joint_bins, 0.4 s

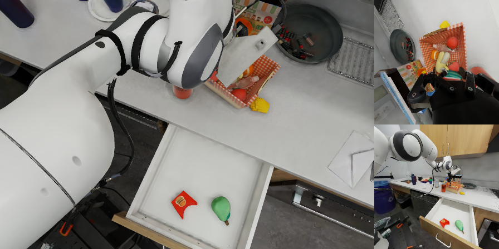R joints -2 40 6 -74 -14 136 -67, 834 16 145, 39 -9 -92, -90 19 -40, 75. Camera 492 -122 671, 23 18 -96, 64 -77 0

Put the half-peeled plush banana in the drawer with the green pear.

128 134 129 136 127 127 125 217
